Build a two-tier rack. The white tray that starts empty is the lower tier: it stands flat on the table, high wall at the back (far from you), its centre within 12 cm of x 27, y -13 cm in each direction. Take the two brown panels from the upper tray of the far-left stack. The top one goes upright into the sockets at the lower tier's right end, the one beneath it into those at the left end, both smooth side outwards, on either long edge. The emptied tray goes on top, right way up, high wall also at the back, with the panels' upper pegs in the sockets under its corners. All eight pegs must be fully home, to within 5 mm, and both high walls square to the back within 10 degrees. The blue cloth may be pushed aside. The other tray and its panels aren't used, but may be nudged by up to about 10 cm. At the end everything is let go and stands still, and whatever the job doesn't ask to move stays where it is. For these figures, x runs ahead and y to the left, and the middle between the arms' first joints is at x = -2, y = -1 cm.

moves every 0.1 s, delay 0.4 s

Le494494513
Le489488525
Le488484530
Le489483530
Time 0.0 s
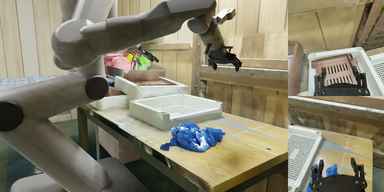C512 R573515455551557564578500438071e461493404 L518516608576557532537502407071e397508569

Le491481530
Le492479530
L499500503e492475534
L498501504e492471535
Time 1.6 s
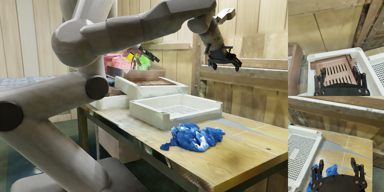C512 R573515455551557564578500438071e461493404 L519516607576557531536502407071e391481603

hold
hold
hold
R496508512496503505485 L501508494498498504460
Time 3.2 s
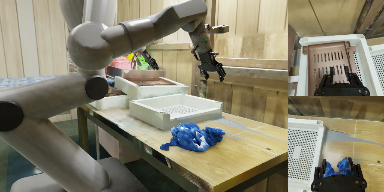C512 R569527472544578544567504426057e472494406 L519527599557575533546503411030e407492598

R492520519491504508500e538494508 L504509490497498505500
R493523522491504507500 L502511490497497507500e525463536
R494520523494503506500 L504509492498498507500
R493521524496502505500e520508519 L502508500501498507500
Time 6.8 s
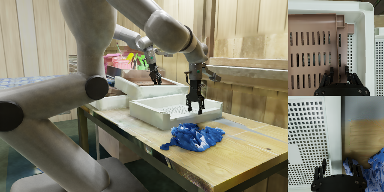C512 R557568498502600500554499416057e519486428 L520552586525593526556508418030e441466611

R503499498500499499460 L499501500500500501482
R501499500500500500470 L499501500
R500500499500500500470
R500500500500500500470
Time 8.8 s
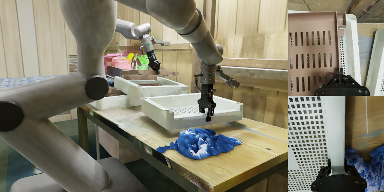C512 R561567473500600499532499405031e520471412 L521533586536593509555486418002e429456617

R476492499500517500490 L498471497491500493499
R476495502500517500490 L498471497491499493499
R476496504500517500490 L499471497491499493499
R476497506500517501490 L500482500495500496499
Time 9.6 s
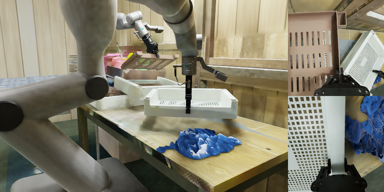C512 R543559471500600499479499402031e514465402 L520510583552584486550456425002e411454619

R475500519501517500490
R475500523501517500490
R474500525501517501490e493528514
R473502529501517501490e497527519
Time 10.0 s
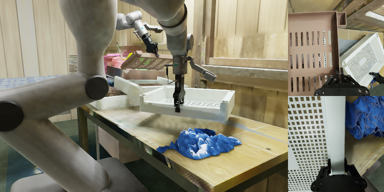C512 R534559474500600499453499412031e512469402 L520509583552584485550455426002e410456618

R474504531501518501490 Le499507498
R477506532501516500490 Le499508498
R481507531501514500490
R486506522501510501490
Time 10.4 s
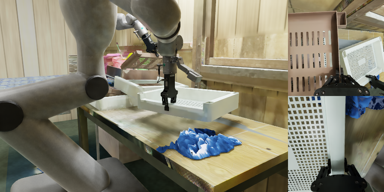C512 R525560482500600499431499428031e510477407 L520509583552584485550455426002e410457618

R493511515500505500490
R496516510500504499490
R495516508500503500490
R495514505500503501490
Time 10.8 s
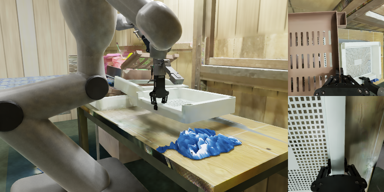C512 R516562494499600500416499445031e512485416 L520509583552584485550455426002e410458618

R498508503 Le499507498
R499506501e491508501 Le499508498
R501507502e490508501
R498508501
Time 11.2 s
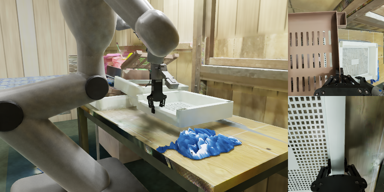C512 R514568498500600500413500450031e511489420 L520509583552584485550455426002e410458618

R500506500
R501506501
R500506501
R500506501
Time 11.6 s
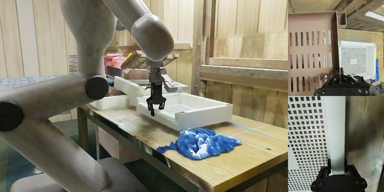C512 R513571498499600500413499451031e508492421 L520509583552584485550455426002e410460618

R500504501
hold
Le499505499
Le499505499
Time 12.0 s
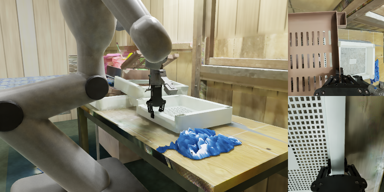C512 R513573498499600500413499451031e507493421 L520509583552584485550455426002e410460618

hold
hold
hold
R500500501500500500523
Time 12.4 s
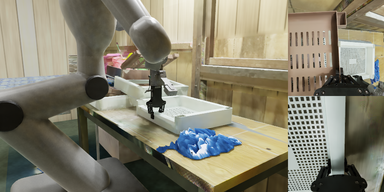C512 R513574498500600500413499451031e506493422 L520509583552584485550455426002e410461617

R500500500500500500523
R500500500500500500519
R501500500500500500505
hold
hold
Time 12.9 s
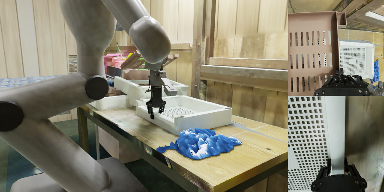C512 R513574499499600500413499451040e506493422 L520509583552584485550455426002e410461617

hold
R500485499500498498519
R501470499500495497519
R501466500500494497512
R503469499500491494500
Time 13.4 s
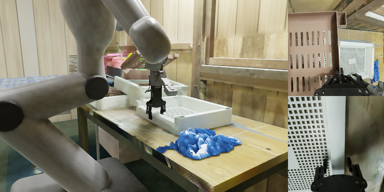C512 R513574499499600500413499451052e507493422 L520509583552584485550455426002e410462617

R504470497500486490500
R504473494499483489500
R504476492499483490500
R505485489499485491500 L506498487498500498499
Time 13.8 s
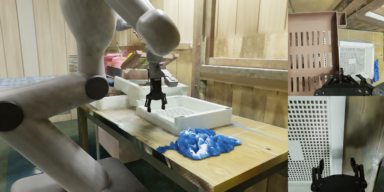C512 R514564498503600500416503446070e513487421 L520509583552584485550455426002e410462617

R504493486499487492500 L512495473496500497499
R502497488499490494500 L511495471496501497499
R502498487500490494500 L510495471495501497499e513516494
R503499485500488493500 L512495468495500497499e515519493
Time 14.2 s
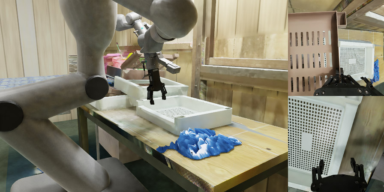C512 R516554495518598501431513429070e522476419 L521509582553584485550455426002e411462617

R500501485499490495500 L511495471495500497499
R500501486499490495500e499486489 L511495472495501497499
R502500484499488493500e498484486 L513494469495500497499
R503500486499490494500 L511495471495501497499
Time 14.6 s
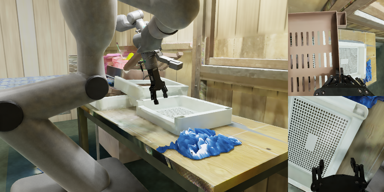C512 R519553491529596504445520419070e522471414 L525507571556580480548448429002e416466616

R503501486499490495500 L510496471495501497499
R505500486499488493500 L513495469495500497499e518520487
R503501486498491495500 L511496470495501497499e516520486
R503501486499491495500 L511496471494500497499
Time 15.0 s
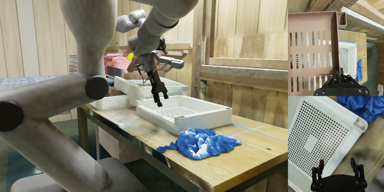C512 R521553485537593508461524411070e520466408 L531505560560576475546442433002e423472613

R506500486499488493500 L513496469494500496499
R502502485498490495500 L511496471494501497499
R499502484499491495500 L510499471493501497499
R497501480499489493500 L513499468492500495499e509521481
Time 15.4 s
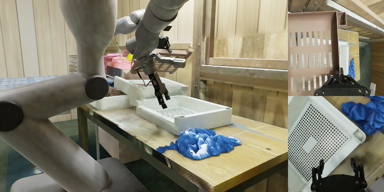C512 R524553480544589513477526406070e517461403 L535503549563571470543436437002e429478609

R495503480498491495500 L509501471493500496499e507522480
R498504481498491496500 L510500471492500496499
R503502482499488493500 L513499469491500494499
R503502482498491494500 L509501471492501495499
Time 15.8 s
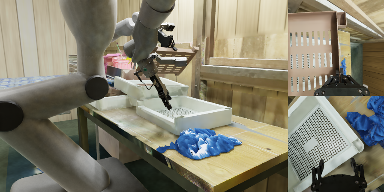C512 R526553475550584521495527404070e514455398 L541501537567565464539428443002e434483604

R502503481498491495500 L509504471491501496499
R505502482499488493500 L512504468489500494499e501520476
R503503481497492494500 L508505474492500496499e499517480
R503503482498491494500 L507505474491500496499
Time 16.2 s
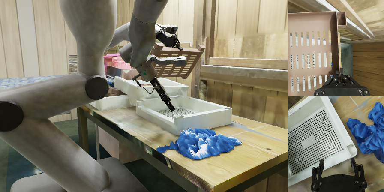C512 R527553469554579528512526404070e509448393 L546501526572555457533419451002e436490596

R504502482499487493500 L512502470489500493499
R504503481498492495500 L506506475492501496499
R503502483498492494500 L507505476493501496499
R504501483499488492500 L512503470490500493499
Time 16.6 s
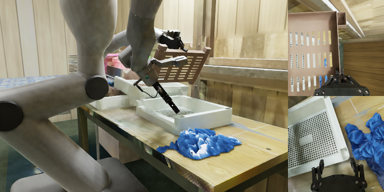C512 R529553464557574536529523407070e506443391 L550501515576543451526411462002e437497589

R503503483498492495500 L507504475492501496499
R503502483498491494500 L507506476492501496499
R504501483499487492500 L512503470489500493499
R504503482498492495500 L507506474492500496499
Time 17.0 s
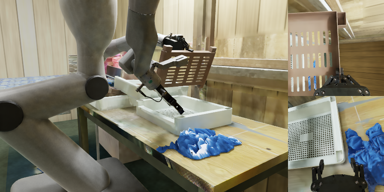C512 R531553458558568545546518413070e504440389 L555502505579530446517405473002e438501582

R503502485499492495500 L507509476494500497499
R503501487500490493500 L510508475493500495499
R503503484498491494500 L508511473493501496499
R500502491499495497500 L504507485496500498499
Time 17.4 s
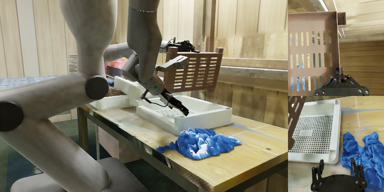C512 R532554452557564552560512421070e503438389 L559503494581516443510401486002e439504574

R501501493500496498500 L503507489497500499499
R500501493500495498500 L504506488497500498499
R501501493499495497500 L503507487e509497496
R500501494499496498500 L502505489498501499499e509496499
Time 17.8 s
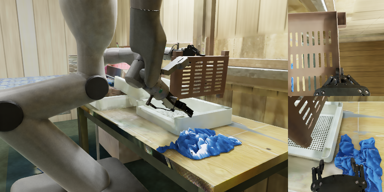C512 R534554447555559558569506428070e503438389 L563507486581506442504400494002e442506566

R500501495500497498500 L503502492
R499501496 L503502493498500499499
R499502497499498499500 L502501493
R499501497 L501502494499500499499
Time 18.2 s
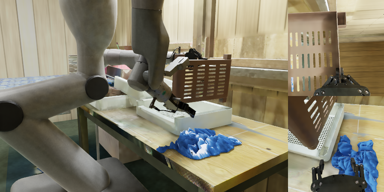C512 R535554445554558562574503433070e503438389 L564510481582503442502400498002e443506563

R500501496500498499500 L501502494499500499499e507496502
R500500497500498499500 L501502494499501499499e508495502
R499501498 L501500496
L500499498
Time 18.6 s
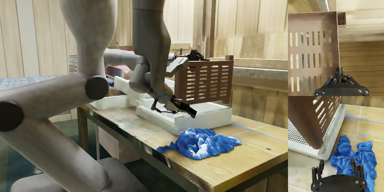C512 R535554444553557563576501435070e503439389 L565511479582501442501400500002e446505561

L500498498
L500498499
L500498499
L500498499
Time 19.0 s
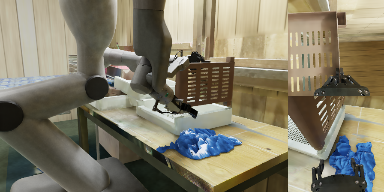C512 R536554443552556564578500437070e504439389 L566512478581500442501400501002e447505561

hold
hold
hold
L499502499
L498505499499500499499
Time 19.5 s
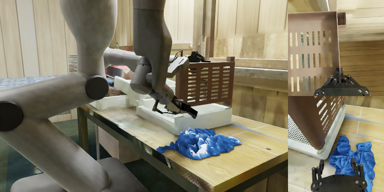C512 R535554442552556564578500437070e504439389 L566512477581500442500400501002e447505561

L498506499
L498509498
L498508497
L498506498e504497504
L499504499e505496506
L500504501
